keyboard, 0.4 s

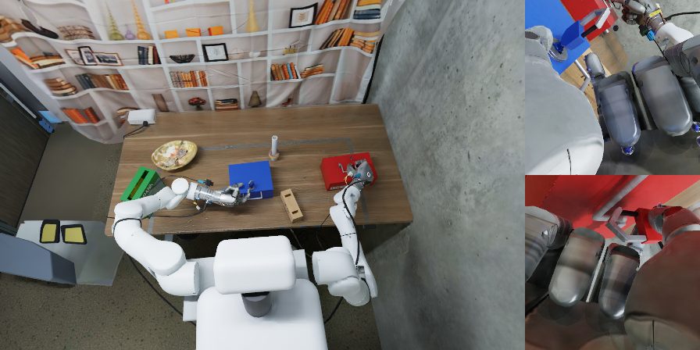R 420 1222 717, -14 73 66, -97 2 -23, 5, tips -49 -154 230, -49 -164 230, -27 -142 136, -6 -143 132, 16 -145 129. L -96 1215 591, 69 11 72, 72 -14 -68, 36, tips -51 146 227, -49 192 228, -21 153 128, 0 156 123, 20 157 118. Camera 1345, -1 88 47, 100 1 0

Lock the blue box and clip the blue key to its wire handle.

R> d1 f14 x5 L> d22 f6 w14 z2
